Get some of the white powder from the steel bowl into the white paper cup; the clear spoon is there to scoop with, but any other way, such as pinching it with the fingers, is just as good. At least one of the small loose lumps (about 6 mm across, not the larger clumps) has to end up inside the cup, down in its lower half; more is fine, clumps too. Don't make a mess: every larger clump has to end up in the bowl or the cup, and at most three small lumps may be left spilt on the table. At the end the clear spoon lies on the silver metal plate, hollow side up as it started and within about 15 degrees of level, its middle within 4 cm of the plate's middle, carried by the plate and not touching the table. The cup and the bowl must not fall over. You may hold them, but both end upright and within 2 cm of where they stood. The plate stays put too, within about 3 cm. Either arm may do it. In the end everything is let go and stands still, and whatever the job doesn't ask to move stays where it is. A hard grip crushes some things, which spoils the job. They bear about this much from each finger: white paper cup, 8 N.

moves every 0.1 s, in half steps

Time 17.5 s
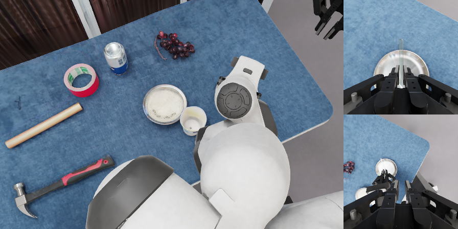C569 R574621342500600500576500436013e580554222 L549699351526582550589500455007e500581245

hold
hold
L503496498
hold
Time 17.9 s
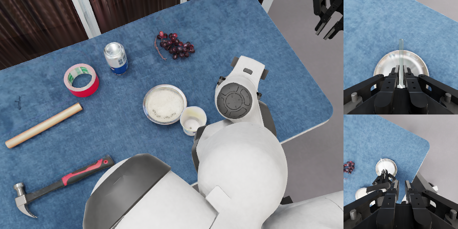C569 R574621342500600500576500436013e580554222 L549699351526582550589500455007e499581246

hold
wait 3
L501518502
L504534502
L503544505
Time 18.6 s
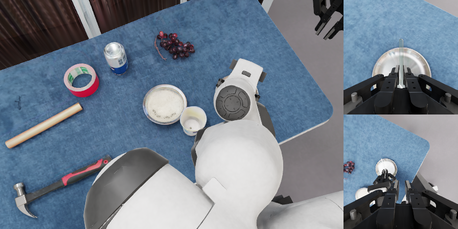C569 R574621342500600500576500436013e580554222 L548703351525583550589500455007e498583248

L505540509
L505526504
L502520503
L503510501
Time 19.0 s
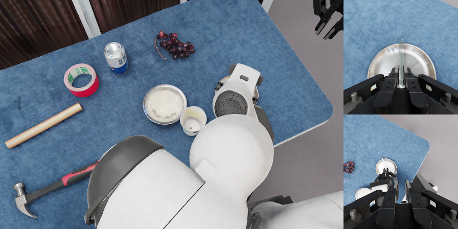C569 R574621342500600500576500436013e580554222 L549709351525583550589500455007e497587253

L504504502
L504500502
hold
hold
hold
